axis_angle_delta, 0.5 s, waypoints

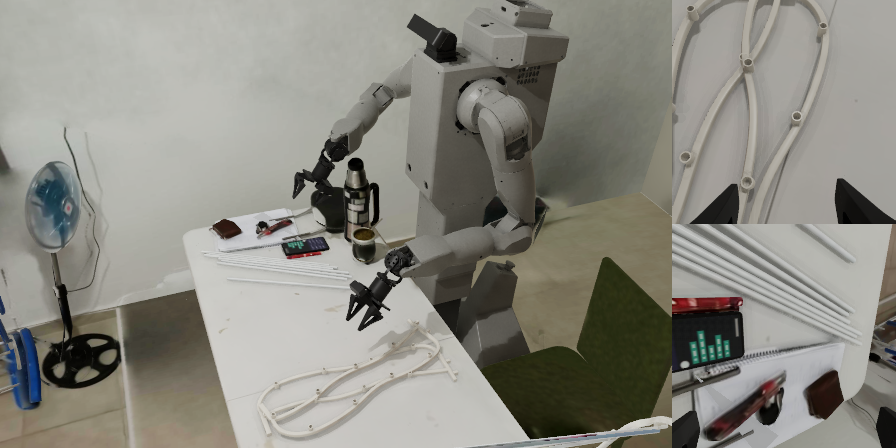R 433 -246 244, 54 1 -84, 84 -1 54, 89. L 472 307 161, 71 21 -67, 30 -95 2, 48. Camera 1002 1540 1421, -29 -77 -56, -93 36 0

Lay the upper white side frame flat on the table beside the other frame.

left position: 1.8 2.3 -3.8; rotation: -0.23 0.75 0.62 8.4; gripper: 3.7
